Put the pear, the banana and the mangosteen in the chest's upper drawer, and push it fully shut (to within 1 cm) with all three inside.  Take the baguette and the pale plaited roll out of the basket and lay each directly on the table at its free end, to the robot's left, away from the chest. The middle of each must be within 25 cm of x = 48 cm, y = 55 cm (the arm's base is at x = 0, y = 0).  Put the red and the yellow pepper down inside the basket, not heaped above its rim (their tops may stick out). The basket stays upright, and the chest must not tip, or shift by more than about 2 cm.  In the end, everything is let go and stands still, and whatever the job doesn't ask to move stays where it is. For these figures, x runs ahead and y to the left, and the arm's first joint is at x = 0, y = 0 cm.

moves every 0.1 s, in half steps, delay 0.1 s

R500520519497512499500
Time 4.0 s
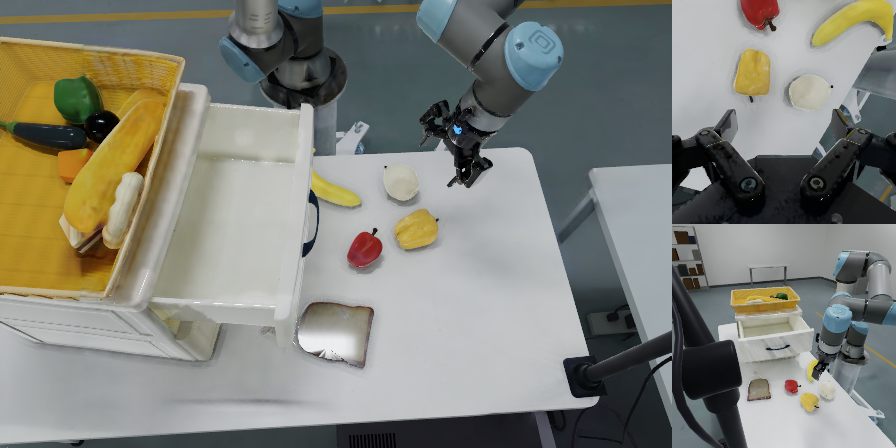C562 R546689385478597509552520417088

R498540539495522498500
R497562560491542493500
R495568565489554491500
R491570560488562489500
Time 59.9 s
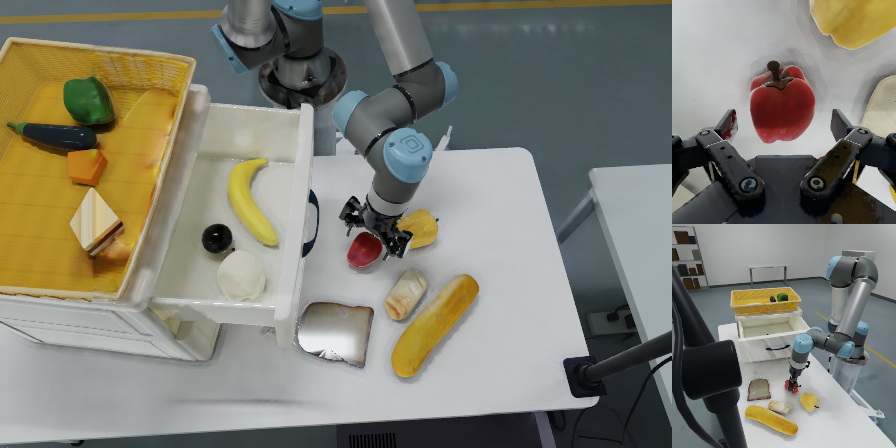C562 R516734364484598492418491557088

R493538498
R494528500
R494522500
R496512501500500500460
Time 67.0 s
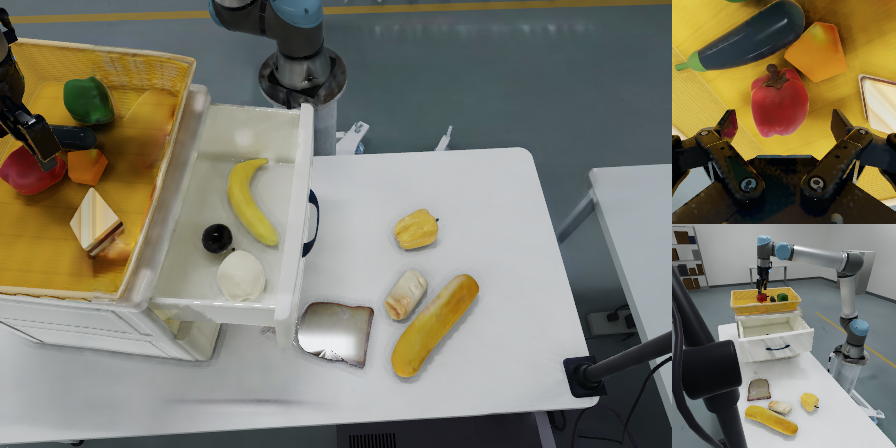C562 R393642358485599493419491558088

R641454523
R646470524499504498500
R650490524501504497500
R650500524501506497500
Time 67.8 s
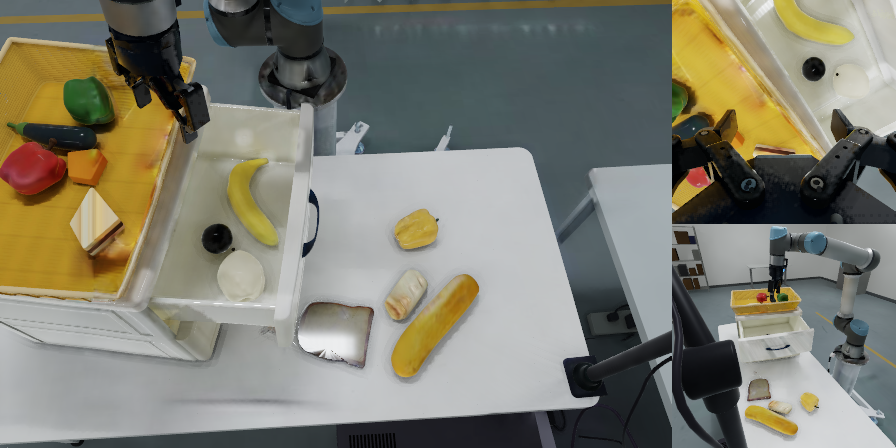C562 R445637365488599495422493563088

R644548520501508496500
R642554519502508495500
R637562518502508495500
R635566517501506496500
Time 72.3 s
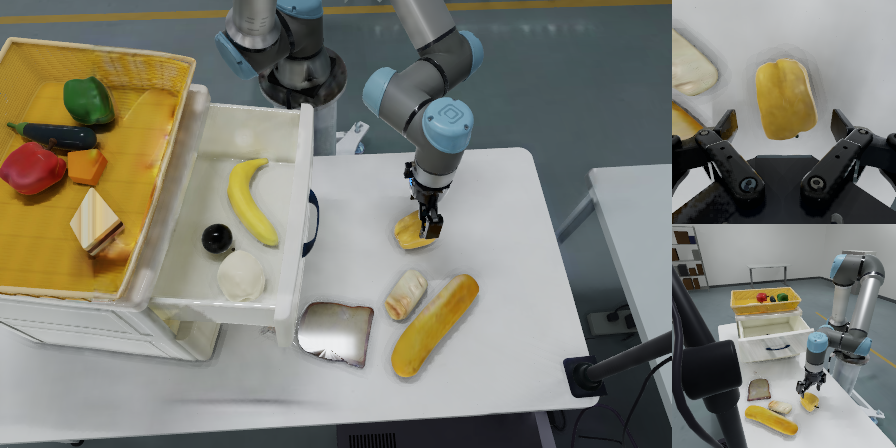C562 R543725377500600499520499402088

R499550503500478500500
R499554503
R498548501
R500542500
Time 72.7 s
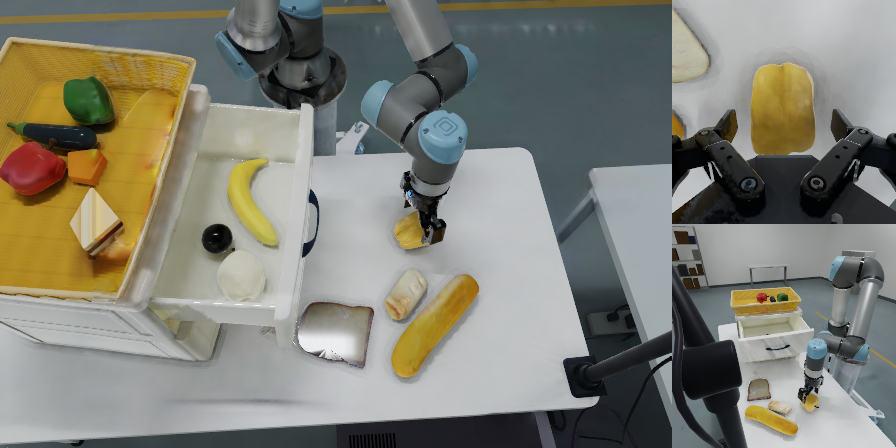C562 R543734377501600499534499406088

R498536501
R499528503
R499520503
R500510500501500502460
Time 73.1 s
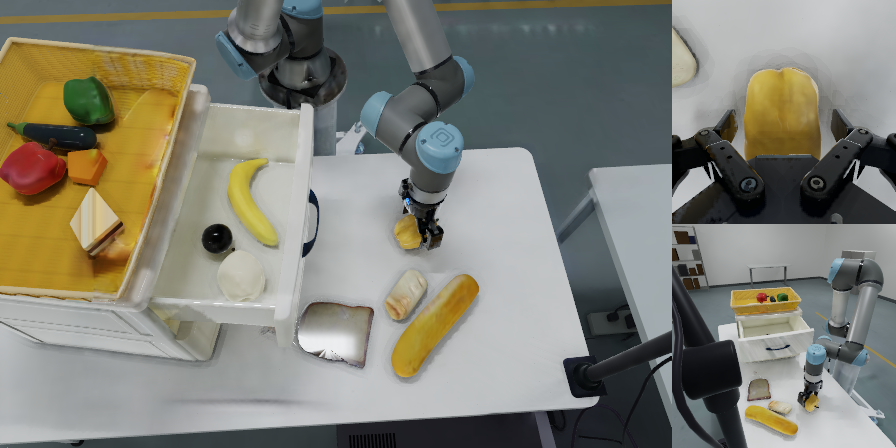C562 R543740377501600499535499406088

R500506500501500502460
R500502500500500500460
R501502502500500500460
R499502503500500500460
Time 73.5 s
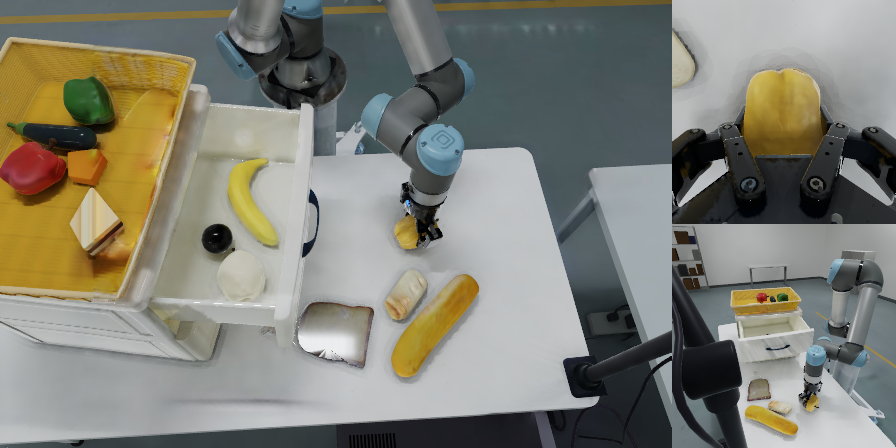C562 R543740377500600499535499406064

R499502503500500500460
R499502503500500500460
hold
R499488503
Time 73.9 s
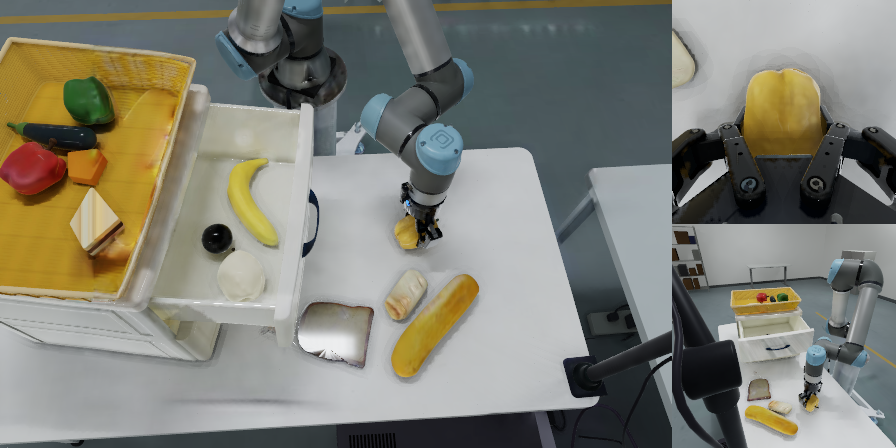C562 R543740377501600499535499406064

R499476503
R498452501
R499436498
R494424496
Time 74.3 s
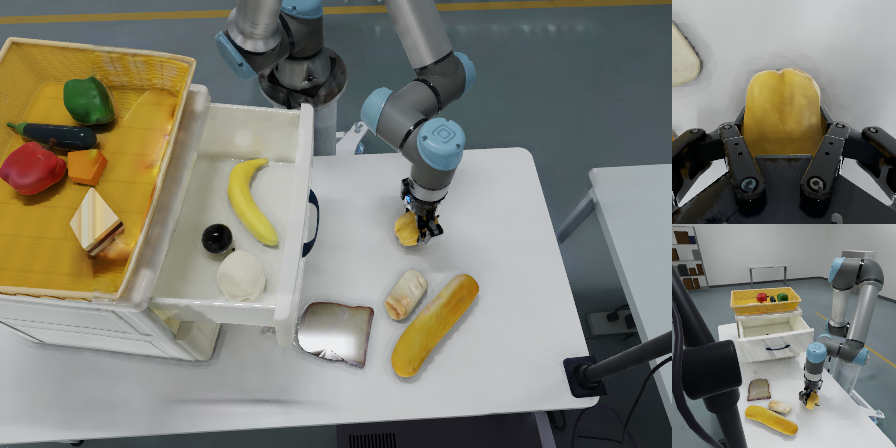C562 R543735377500600499535499406064

R487422494500498500490
R490450495
R495478498
hold
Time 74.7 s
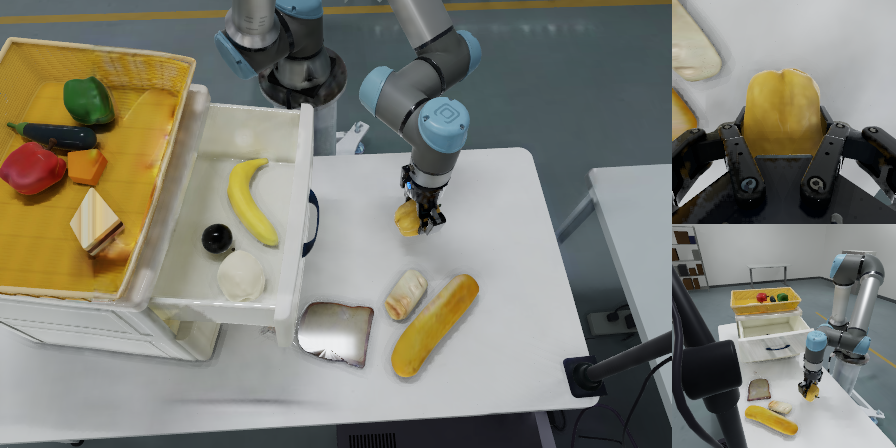C562 R541724376500600499535499406064

hold
R487462494
R475426488498498501490
R456384477
R447376474496498501490
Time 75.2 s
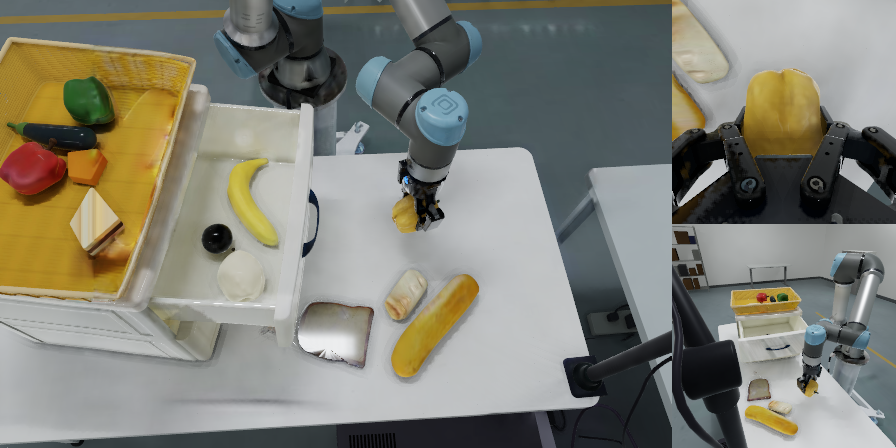C562 R539716375500600499536499407064

R435370470496498501490
R430374469
R422378465496496501490
R420380464496496501490
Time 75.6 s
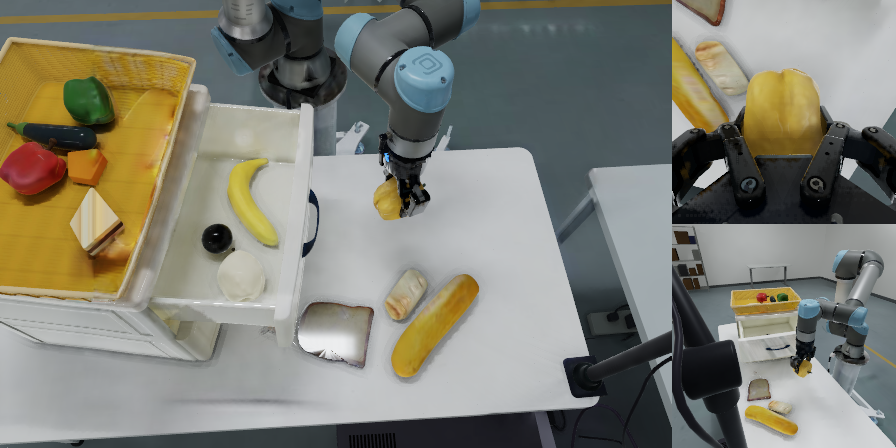C562 R527693370499600497537498407064

R414386464494496502490
R412388465494498502490
R405392463494496502490
R402394462494496502490
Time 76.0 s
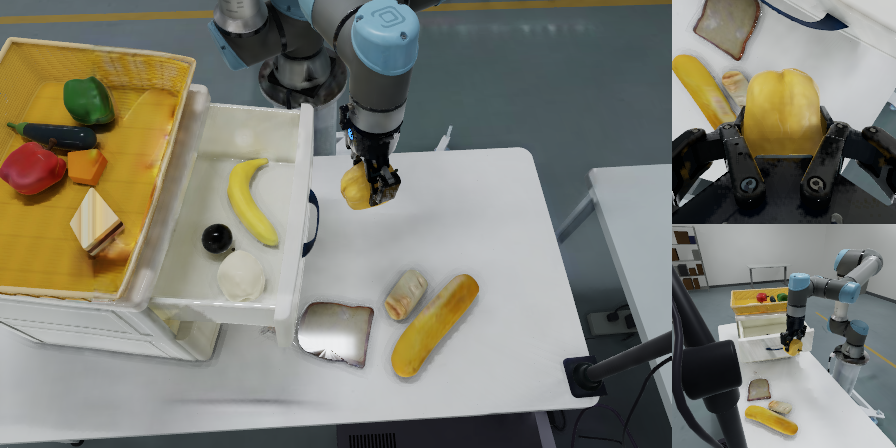C562 R511672363498600494539496408064

R396402462494496502490
R394406462494496502490
R388410463496496501490
R385416461496496501490
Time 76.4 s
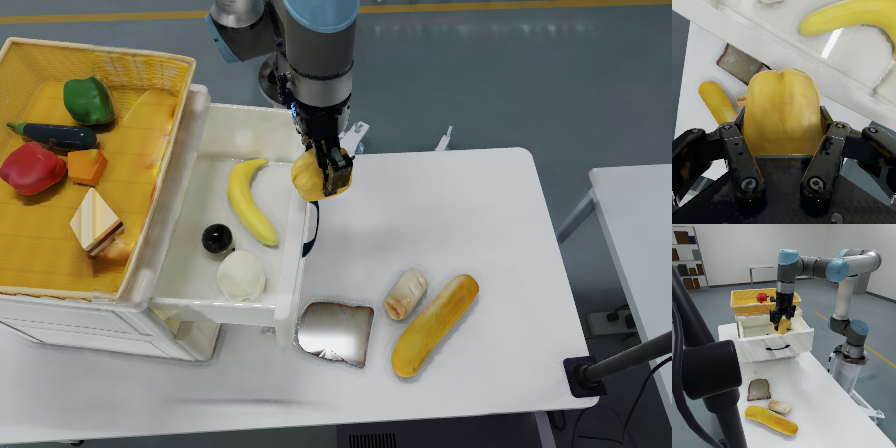C562 R492654356497600491542493409064

R381426461496496501490
R379430461494494502490
R372440461494494502490
R371444462494496502490
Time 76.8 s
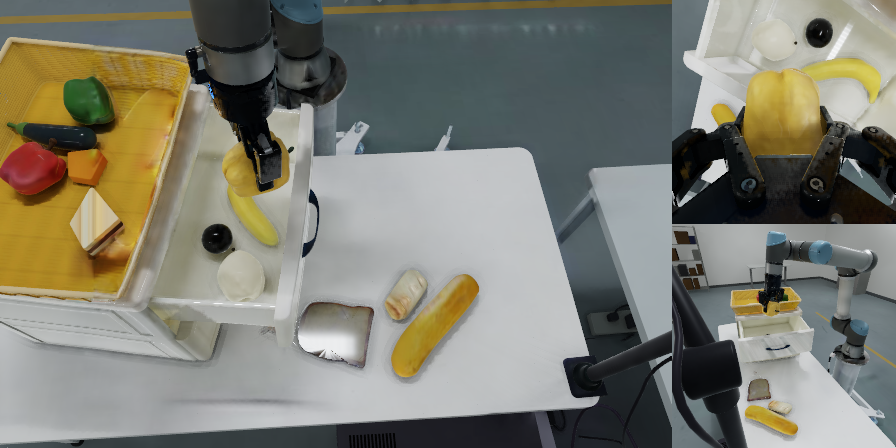C562 R470640349497599488545490411064

R367456463496496501490
R365462464496496501490
R360474463
R359482464496498501490
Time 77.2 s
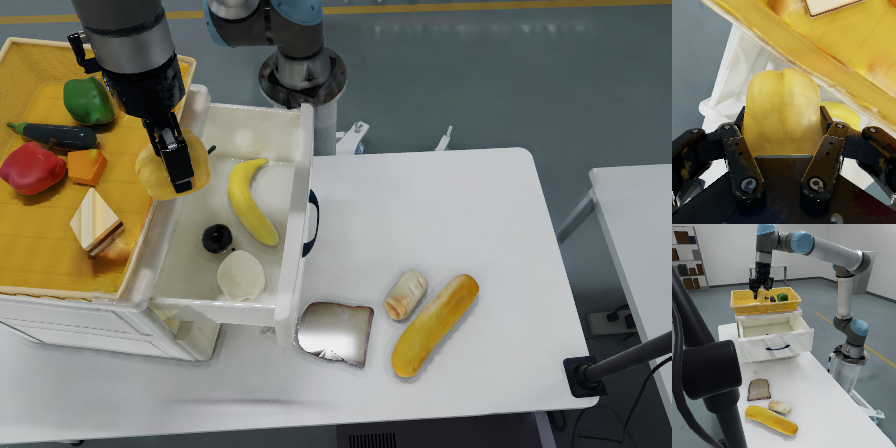C562 R446632342496599485547488413064

R359496466496496501490
R358506469496496501490
R362518469
R368526472496498501490
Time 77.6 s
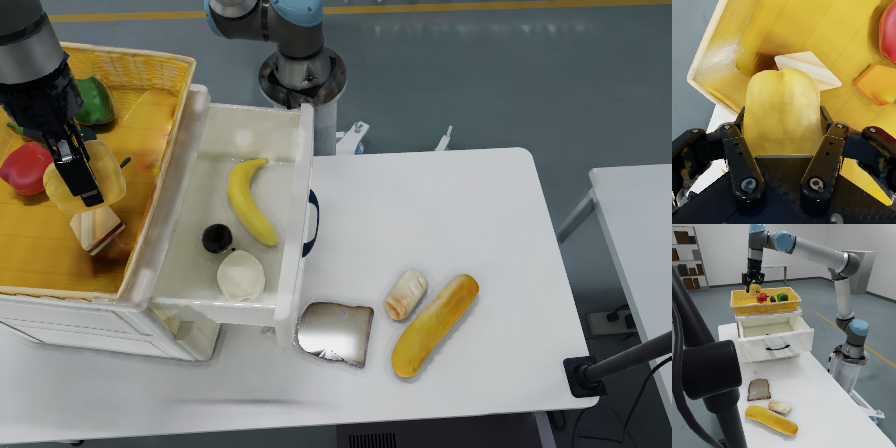C562 R420631336496598482549487414064

R382538477
R394544480
R411548482498498501490
R420550483
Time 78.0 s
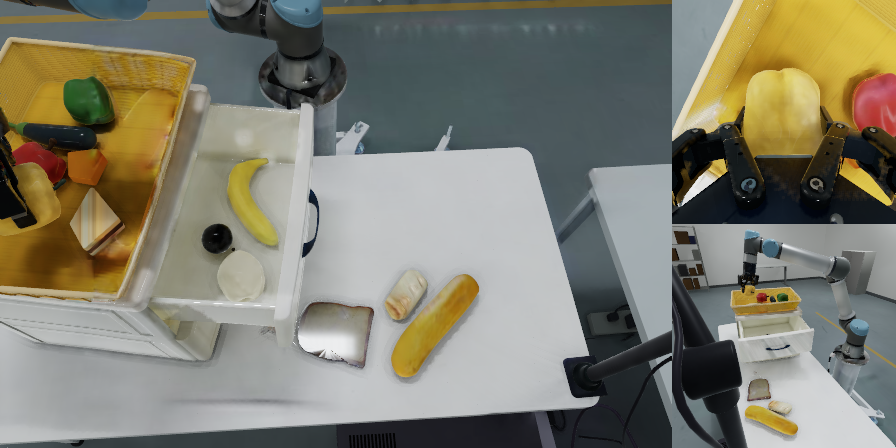C562 R398638332496598481550486415064

R440552487
R454554488
R475550489
R489548491
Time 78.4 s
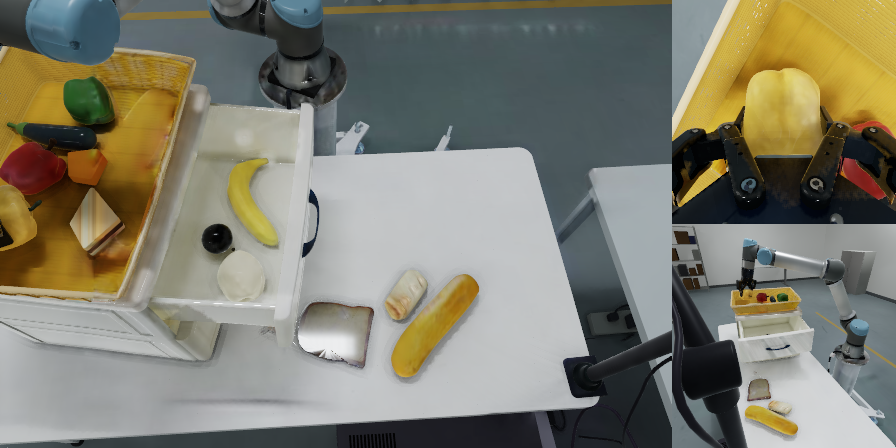C562 R388647329495598480551485415064

R497536492
R499528496
R499512496498500501520
R499508498500500500520
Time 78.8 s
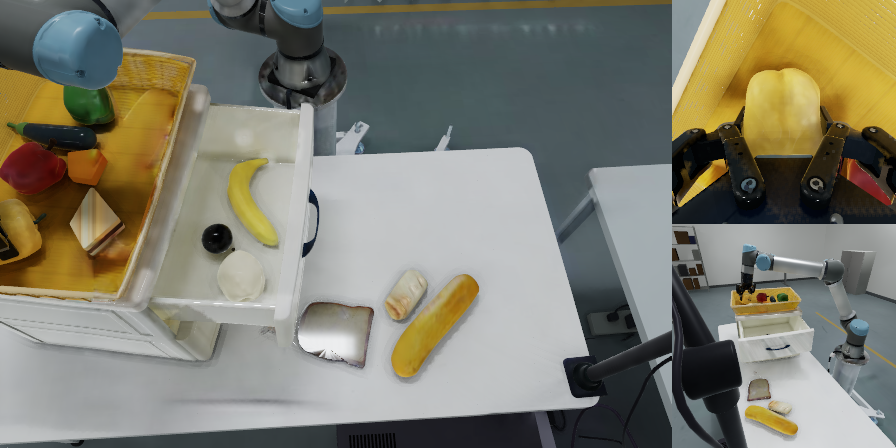C562 R387654328495598480551485415064

R500498500500500500520
R500498500500500500514
hold
hold
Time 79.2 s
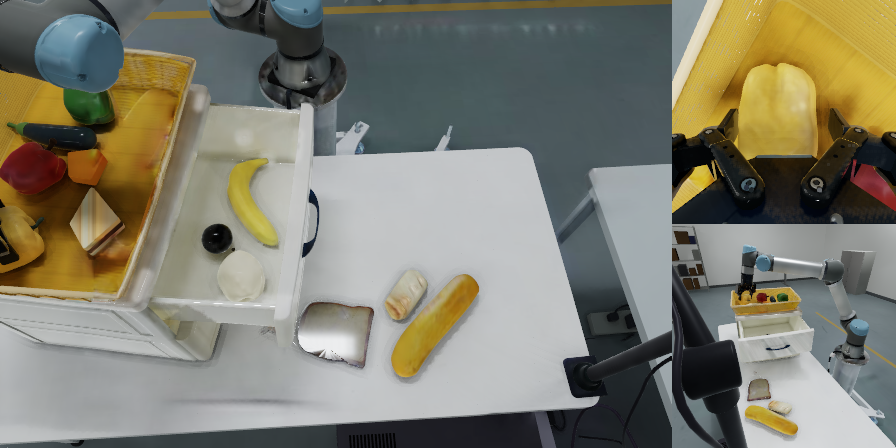C562 R387654328495598480551485415084

hold
hold
R503466508
R505436513
R507400519
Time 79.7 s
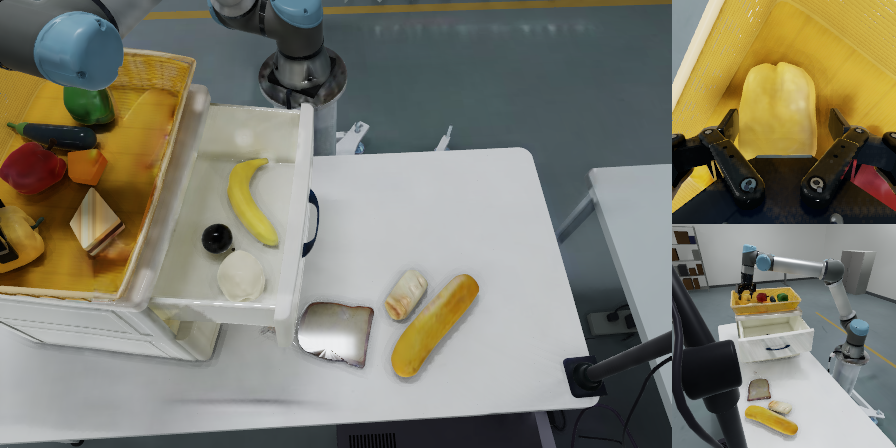C562 R387651328495598480551485415084

R506390523
R517414518501500502460
R529452509501502502460
R575482502502506506460
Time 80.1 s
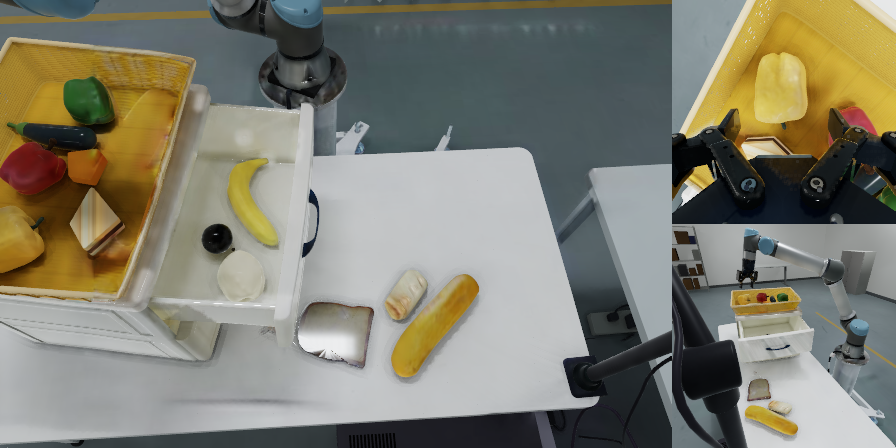C562 R389634332495598480551485415076

R613482501500510506460
R642492502501514510460
R642498502501516510460
R644510505502518512473
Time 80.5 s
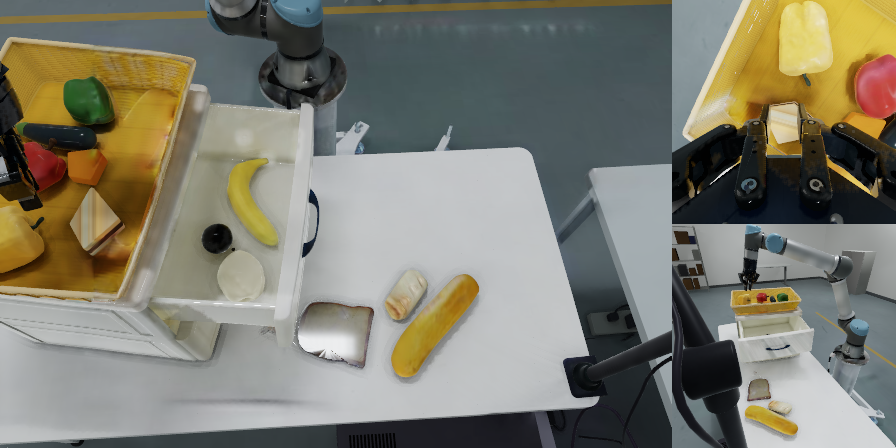C562 R409631332489598481545488412020

R642514506500518513488
R641522511501520515500
R641526511501522515500
R641534515503524516500
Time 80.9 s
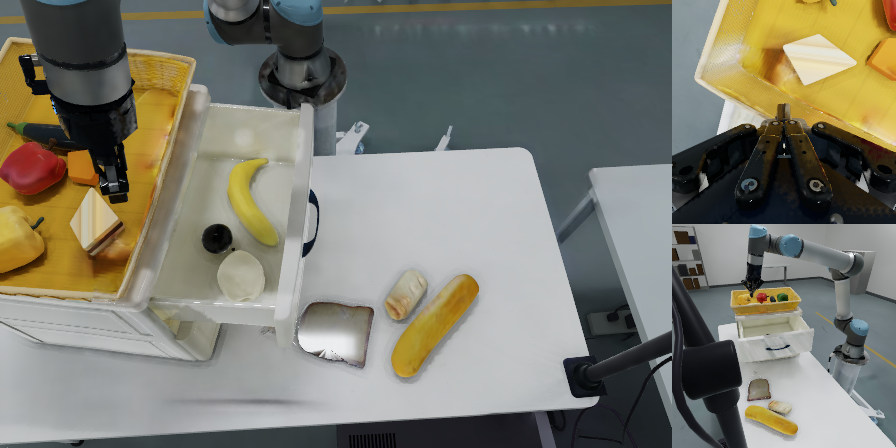C562 R435634334479596484535492407001

R639538516501524516500
R634546521501524516500
R632552522501524516500
R628560528503522516500
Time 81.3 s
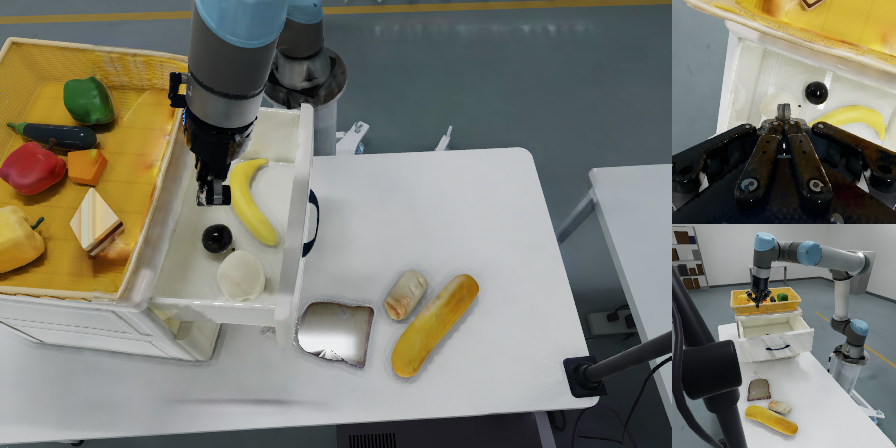C562 R460641337467594489521496402001

R624566529503522516500
R616580536503520514500
R612586537502520512500
R596598545502516512500
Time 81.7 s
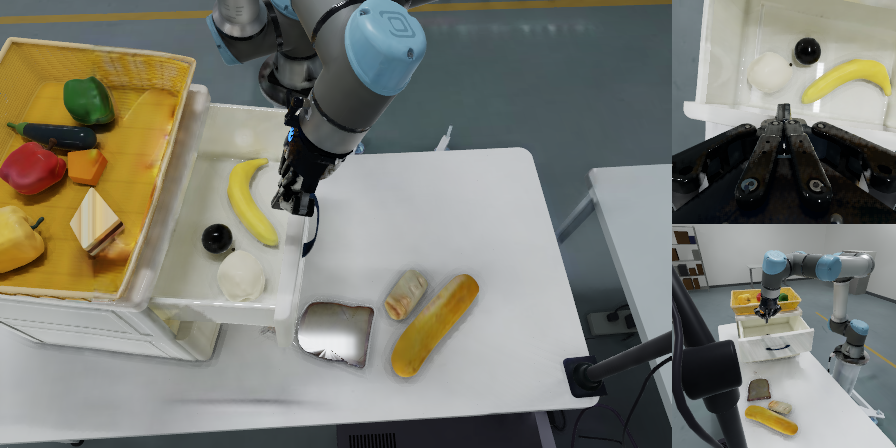C562 R482653343457590496507499400001

R584604547501514510500
R550600548501510508500
R528590543500510506500
R494562532501506504500
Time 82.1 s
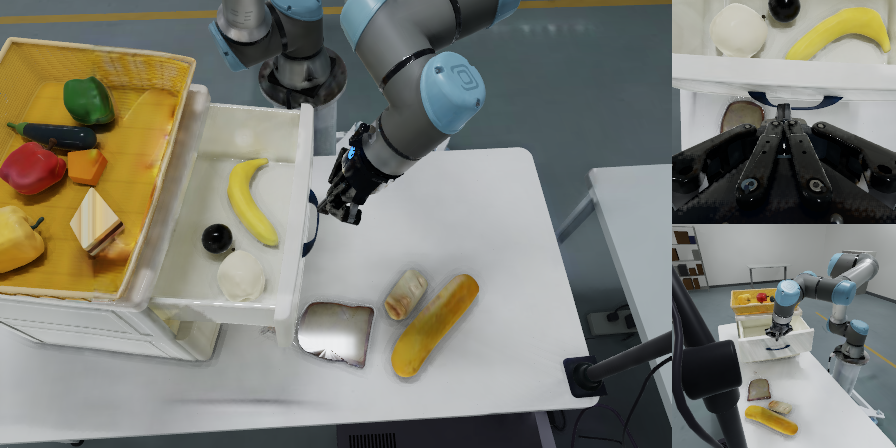C562 R495671352452588500499500400001

R479542520501504504500
R479516507
R491508503
hold
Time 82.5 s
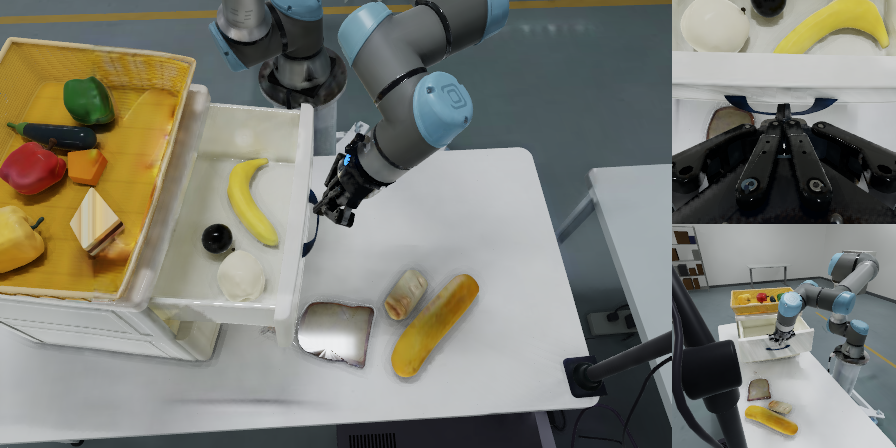C562 R493678355450587502496501400001

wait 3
R487500500
R475500502
R459498504
R453498506
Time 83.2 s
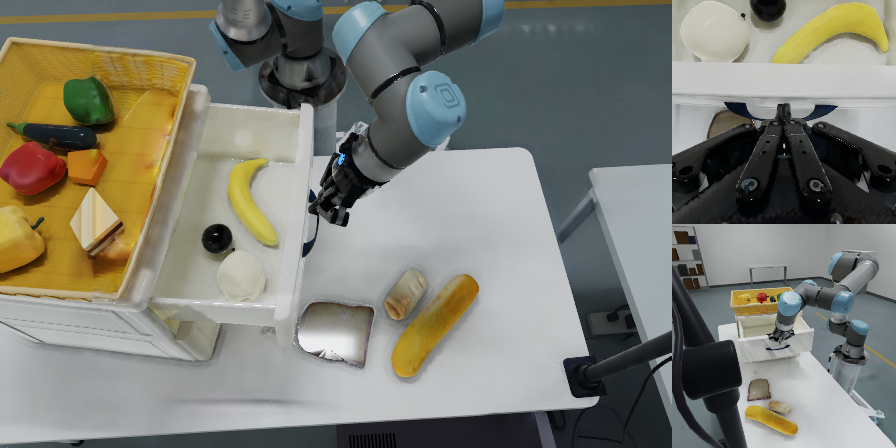C562 R490678355450587502496500400001

R439496506
R430496507
R420496508
R416496508
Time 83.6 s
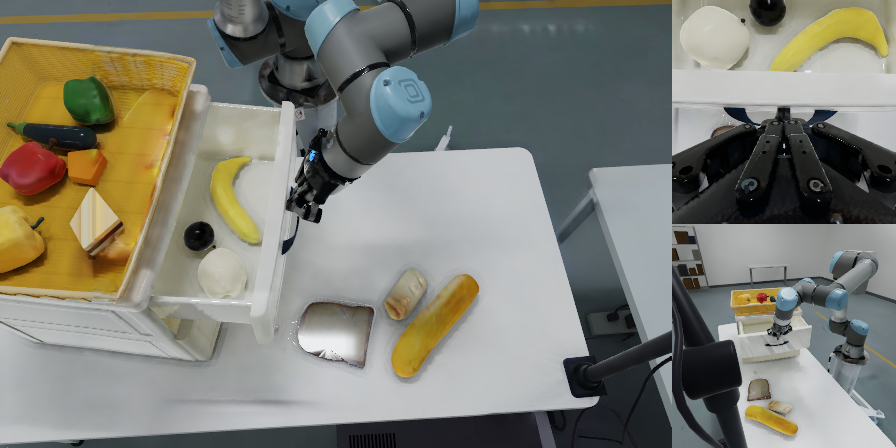C562 R479678357450587502496500400001

R414496508
R414494508
R419494509
R422496508
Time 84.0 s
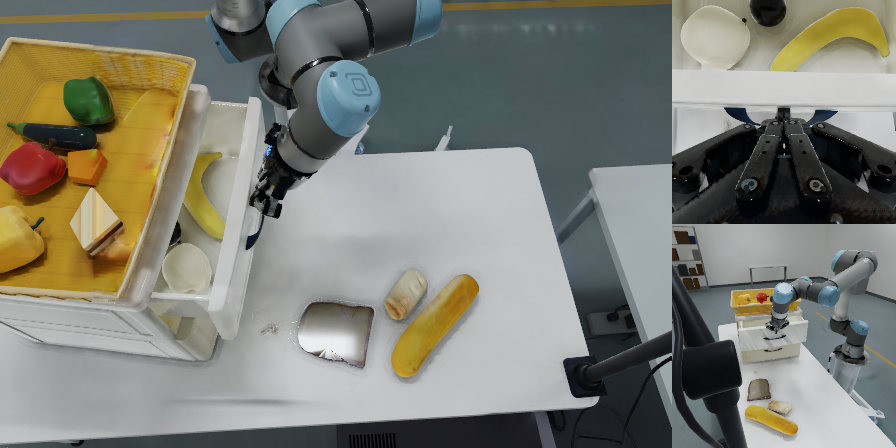C562 R464677358450587502496500400001

R432496506
R439498506
R451496506
R458498506
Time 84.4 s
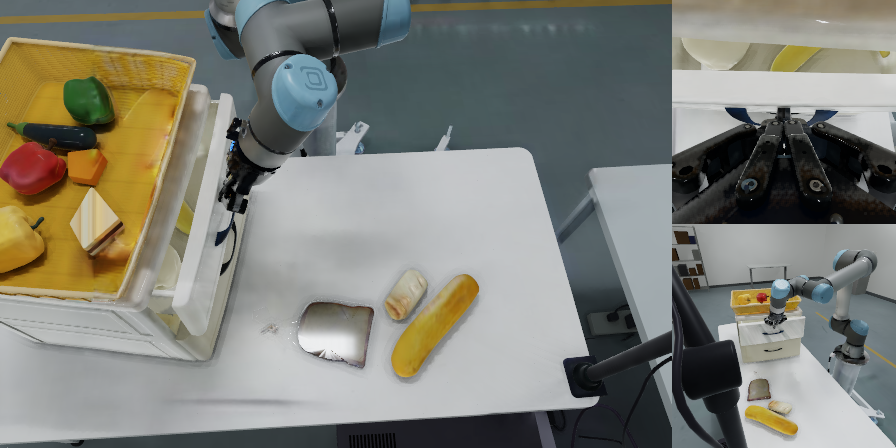C562 R452676359450587502496500400001

R470498504
R475500502
R487500500
R494500500
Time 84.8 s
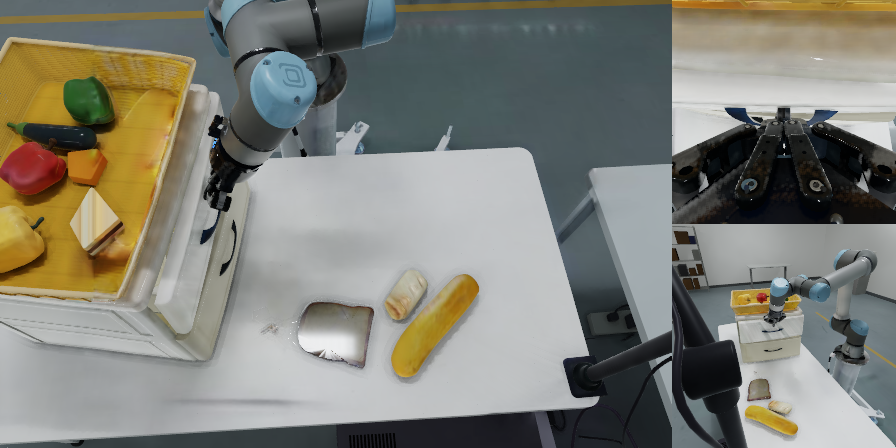C562 R446676360450587502496500400001

hold
hold
R516496499
R535494496
R571482503500500500540
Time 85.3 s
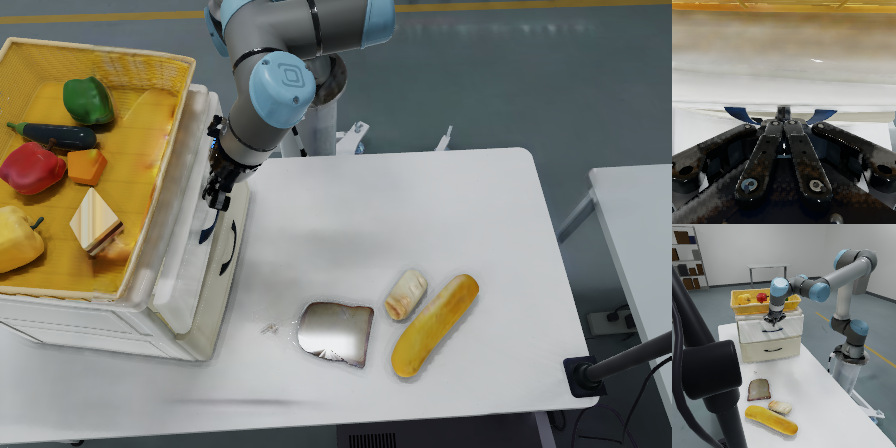C562 R447675360450587502496500400001

R590476509500500500540
R607462533500500500540
R607454552499500498540
R598454576499500498540
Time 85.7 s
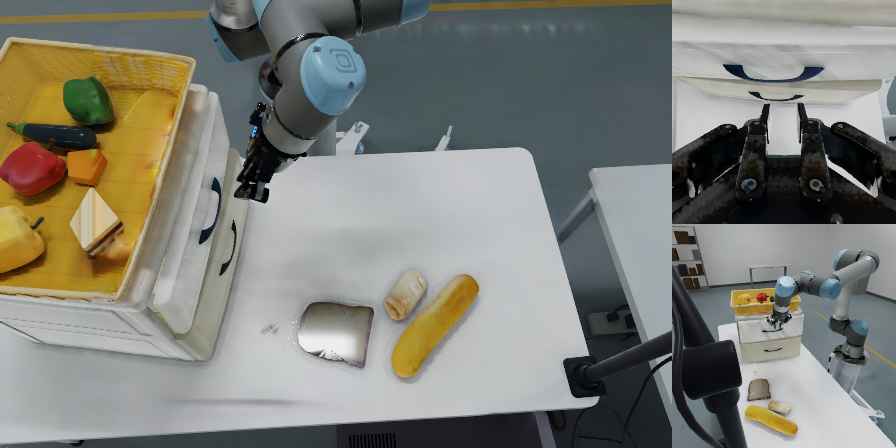C562 R463670363450587502496500400033

R585456587500500500540
R562468587500500500537
R546474579500500500524
R523488547500500500512
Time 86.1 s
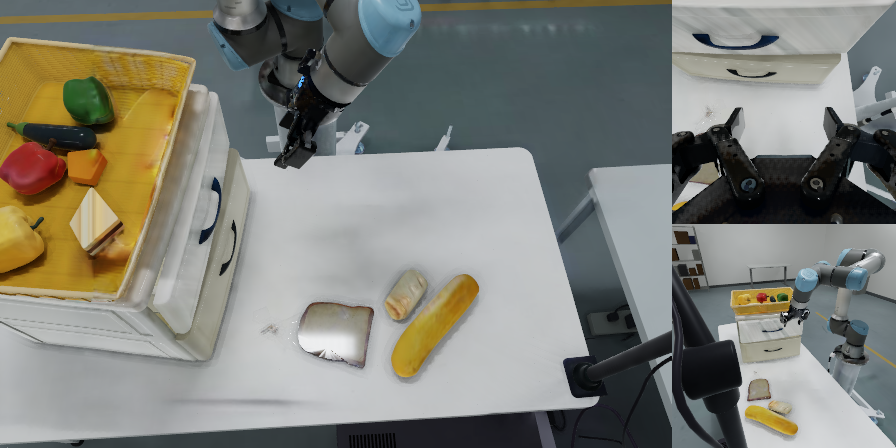C562 R478663378450587502496500400082

R511496519
R501502502
hold
hold
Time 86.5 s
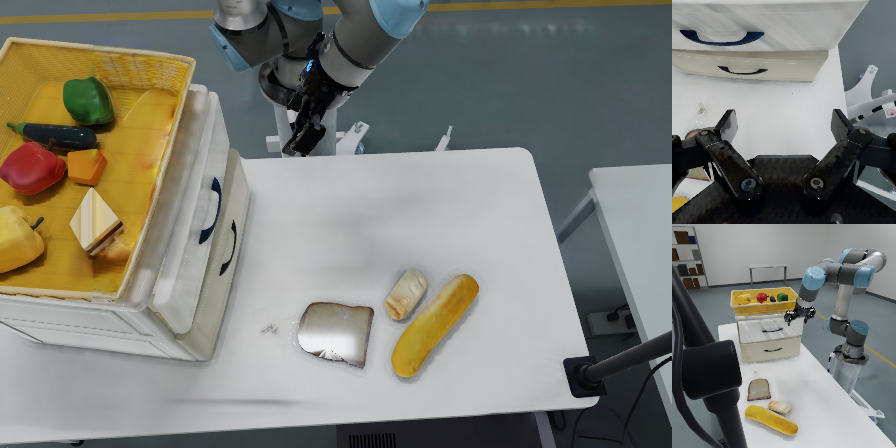C562 R480662383450587502496500400088

hold
hold
hold
hold
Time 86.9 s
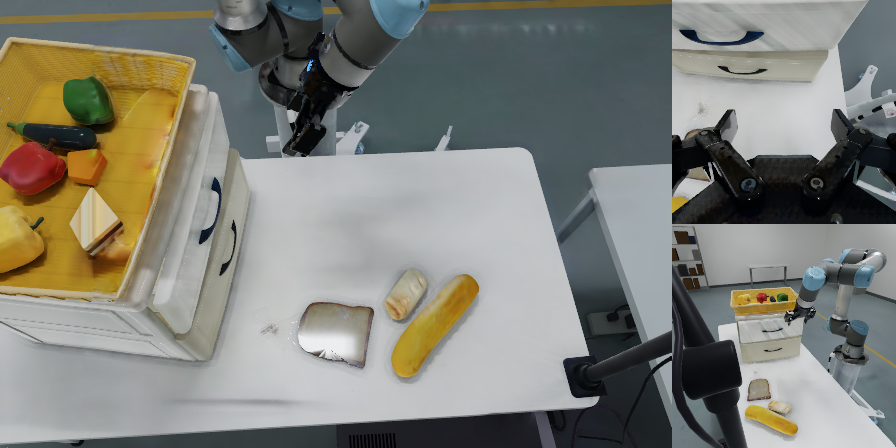C562 R480662383450587502496500400088

hold
hold
hold
hold
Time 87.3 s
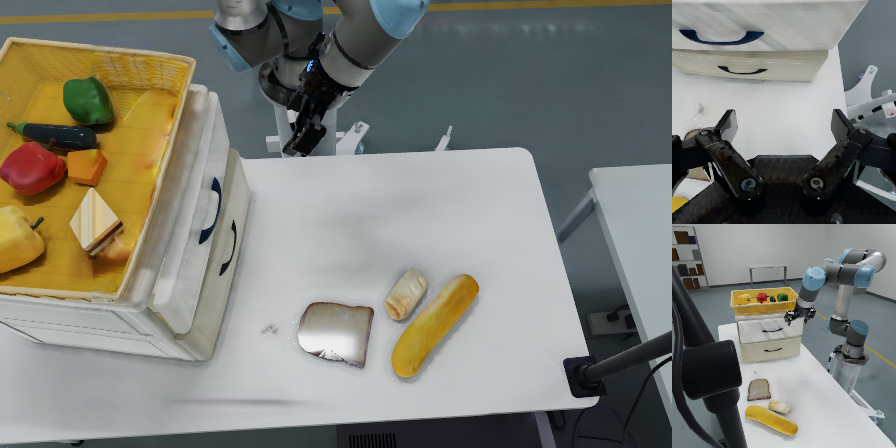C562 R480662383450587502496500400088

hold
hold
hold
hold
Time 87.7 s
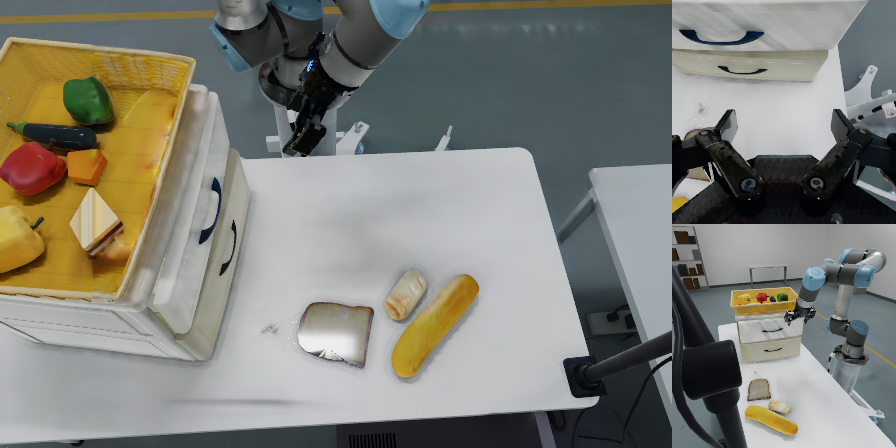C562 R480662383450587502496500400088

done
